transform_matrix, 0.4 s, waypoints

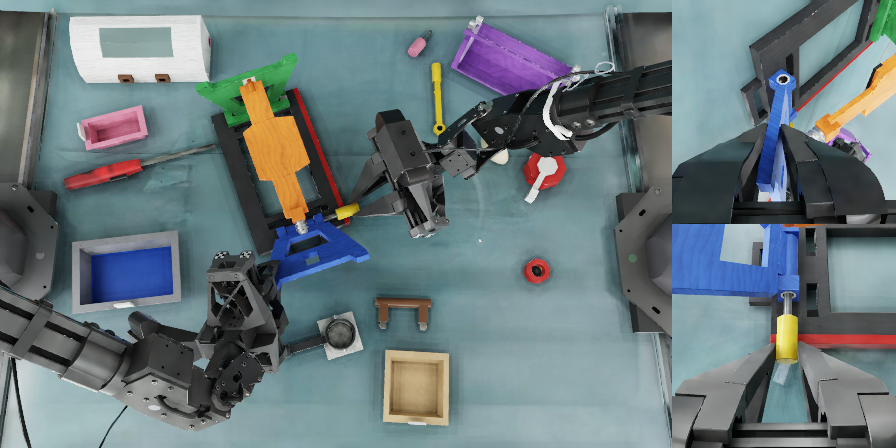R 72 -29 32, -29 73 -61, 93 36 -1, 13. L -26 83 67, 74 -19 -64, 67 21 71, 8. Camera -155 2 783, 26 0 -97, 1 -100 0
right matrix: -0.214 0.931 -0.295 0.072 0.574 0.364 0.733 -0.029 0.790 -0.012 -0.613 0.032; gripper: 0.013
left matrix: 0.002 0.668 0.744 -0.026 0.958 0.211 -0.193 0.083 -0.286 0.713 -0.640 0.067; gripper: 0.008

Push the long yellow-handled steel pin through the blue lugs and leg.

right matrix: -0.219 0.928 -0.302 0.067 0.567 0.373 0.734 -0.025 0.794 -0.011 -0.608 0.033; gripper: 0.000
left matrix: -0.009 0.673 0.740 -0.027 0.963 0.206 -0.175 0.086 -0.270 0.711 -0.650 0.067; gripper: 0.000
